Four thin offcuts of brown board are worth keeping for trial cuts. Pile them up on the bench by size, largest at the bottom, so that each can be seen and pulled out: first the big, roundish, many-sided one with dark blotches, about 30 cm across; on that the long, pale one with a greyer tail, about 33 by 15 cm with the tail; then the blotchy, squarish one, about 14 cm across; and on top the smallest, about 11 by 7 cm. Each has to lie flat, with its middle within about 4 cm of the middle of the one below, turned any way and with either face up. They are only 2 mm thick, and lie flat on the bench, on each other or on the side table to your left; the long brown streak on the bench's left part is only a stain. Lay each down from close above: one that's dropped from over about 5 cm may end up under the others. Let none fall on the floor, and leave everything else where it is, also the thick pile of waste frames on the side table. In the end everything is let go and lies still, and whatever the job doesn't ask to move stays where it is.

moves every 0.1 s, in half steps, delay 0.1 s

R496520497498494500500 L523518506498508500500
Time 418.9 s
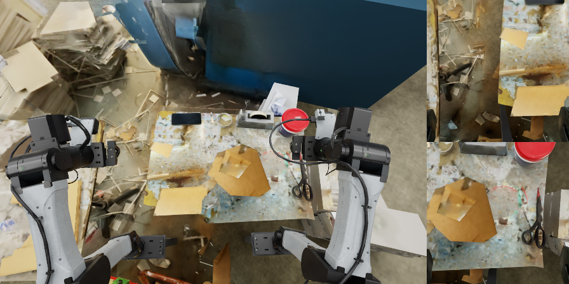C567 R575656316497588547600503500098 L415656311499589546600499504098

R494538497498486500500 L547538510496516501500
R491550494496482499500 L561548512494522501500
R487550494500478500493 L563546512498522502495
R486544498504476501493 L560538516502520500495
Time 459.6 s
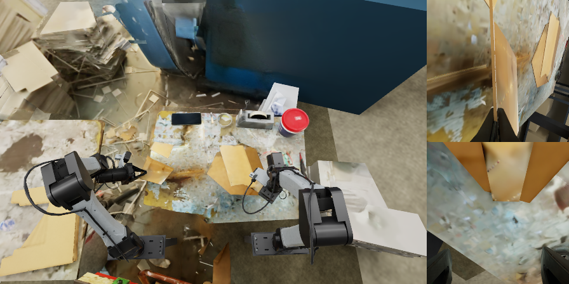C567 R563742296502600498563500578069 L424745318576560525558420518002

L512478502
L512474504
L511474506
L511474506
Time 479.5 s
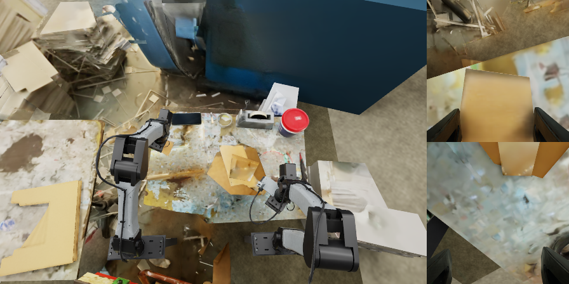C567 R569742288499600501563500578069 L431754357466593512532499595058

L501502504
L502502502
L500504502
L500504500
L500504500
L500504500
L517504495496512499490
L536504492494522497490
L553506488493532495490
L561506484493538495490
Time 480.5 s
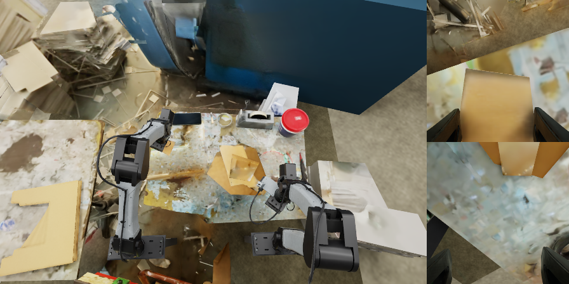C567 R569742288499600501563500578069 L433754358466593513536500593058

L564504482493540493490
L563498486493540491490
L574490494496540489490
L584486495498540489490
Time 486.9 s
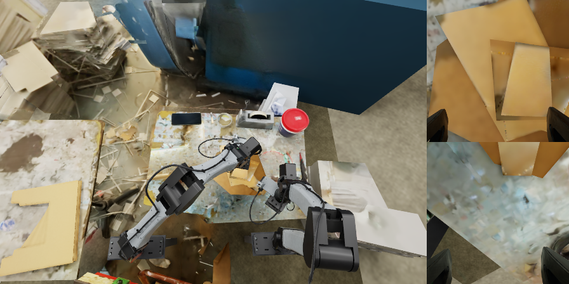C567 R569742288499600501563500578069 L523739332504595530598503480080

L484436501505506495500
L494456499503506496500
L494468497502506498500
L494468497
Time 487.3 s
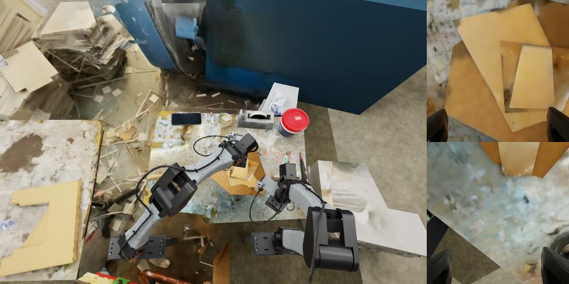C567 R569742288499600501563500578069 L521734333505595532598502480080

L494468497
L498468500
L500470502
L498482502
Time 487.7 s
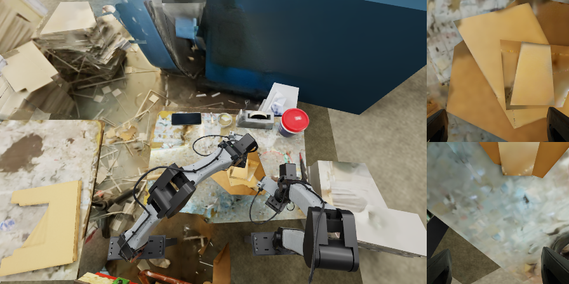C567 R569742288499600501563500578069 L520731332506594532597501478080

L496498499
L494508497
L496508497
L498506500
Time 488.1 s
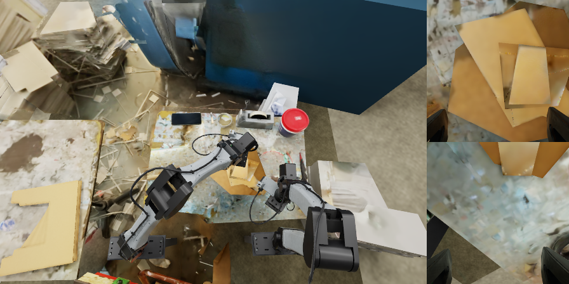C567 R569742288499600501563500578069 L520729333507594533597500477080

L500506500
L500504500
L500504500
L500504500
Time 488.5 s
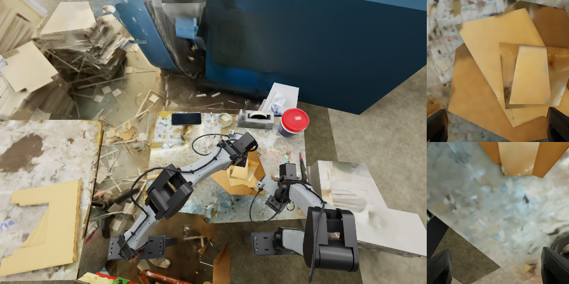C567 R569742288499600501563500578069 L520729333507594533597501477080

L500504500
L500504500
L500504500
L500504500
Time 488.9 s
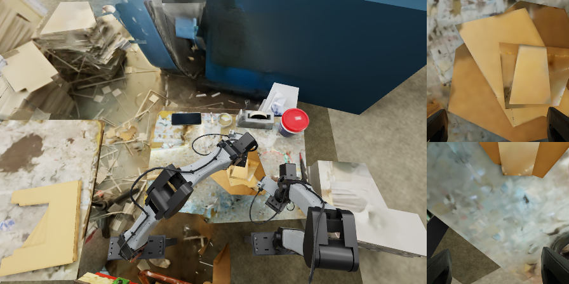C567 R569742288499600501563500578069 L520729333507594533597501477080

L500504500
hold
hold
hold
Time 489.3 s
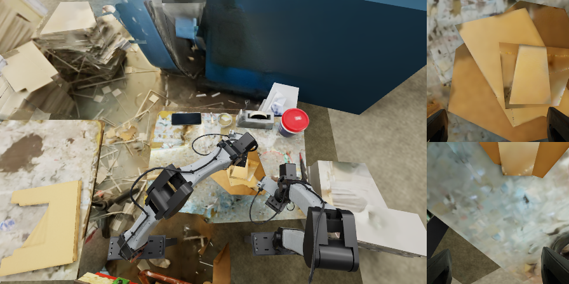C567 R569742288499600501563500578069 L520729333507594533597501477080

L500504500
done
